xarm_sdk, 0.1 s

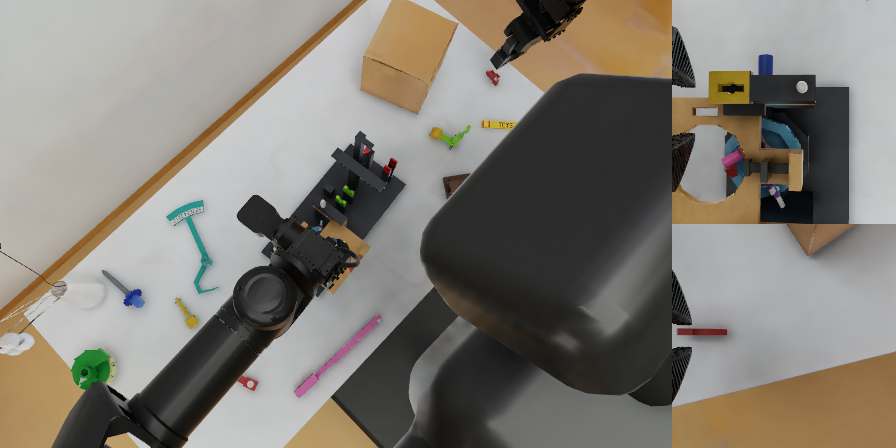R 283 -553 74, 7 -2 -100, -22 -97 1, 17. L 226 83 177, -1 1 -100, 12 -99 -1, 35. Camera 140 119 1049, 14 -14 -98, -70 -71 0
right.set_servo_cartesian([282.7, -553.1, 74.4, 179.7, -4.4, -12.9])
right.set_gripper_position(156)
left.set_servo_cartesian([226.3, 82.9, 176.6, -179.6, 0.3, 7.2])
left.set_gripper_position(311)

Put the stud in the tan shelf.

right.set_servo_cartesian([287.8, -550.9, 69.2, 179.9, -4.6, -13.6])
right.set_gripper_position(167)
left.set_servo_cartesian([225.3, 82.5, 176.6, -179.6, 0.4, 7.1])
left.set_gripper_position(318)
